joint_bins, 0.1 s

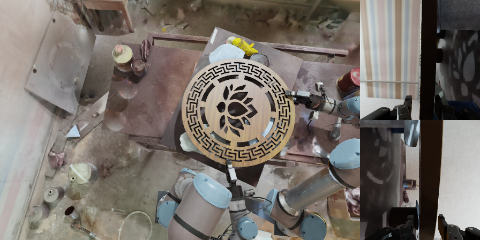R joints 60 -58 94 -44 -17 -83, 608 -208 1007, 23 97 -4, -1 5 100, 40. L joints -27 -84 138 -55 -40 -271, 253 59 994, 97 24 0, 1 -4 -100, 37. Camera 172 278 2103, 23 2 -97, 9 -100 0

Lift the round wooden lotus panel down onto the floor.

128 128 128 128 128 128 72 128 128 128 128 128 128 74
